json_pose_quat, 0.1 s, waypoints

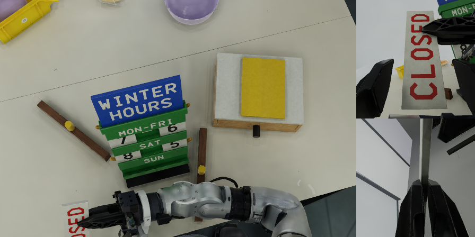R 178 148 197, 2 97 26, -82 -13 56, 6. L 135 171 160, 90 -14 41, -2 -95 -30, 64. Camera 77 9 939, 30 -8 -95, -24 -97 0
{"right": {"position": [0.178, 0.148, 0.197], "rotation": [0.373, -0.274, 0.543, 0.701], "gripper": 0.006}, "left": {"position": [0.135, 0.171, 0.160], "rotation": [0.075, -0.528, 0.134, -0.836], "gripper": 0.064}}

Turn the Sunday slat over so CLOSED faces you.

{"right": {"position": [0.179, 0.148, 0.197], "rotation": [0.373, -0.272, 0.542, 0.702], "gripper": 0.000}, "left": {"position": [0.147, 0.171, 0.165], "rotation": [0.067, -0.523, 0.125, -0.840], "gripper": 0.057}}
